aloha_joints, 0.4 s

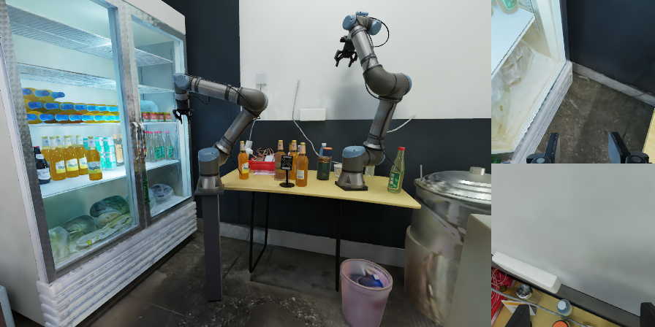R joints -71 -76 -42 -121 83 16, 339 -487 706, 55 4 -83, 2 -100 -3, 87. L joints -15 -52 -113 -95 63 70, 313 609 342, 49 2 -87, 5 -100 0, 45. Camera -1278 287 362, 98 -6 -20, -6 -100 -1
[-0.261, -0.907, -1.975, -1.652, 1.108, 1.216, 0.51, -1.242, -1.320, -0.737, -2.109, 1.448, 0.284, 1.00]

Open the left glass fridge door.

[0.179, -0.998, -2.001, -1.762, 0.955, 1.670, 0.50, -1.242, -1.320, -0.737, -2.109, 1.448, 0.284, 1.00]
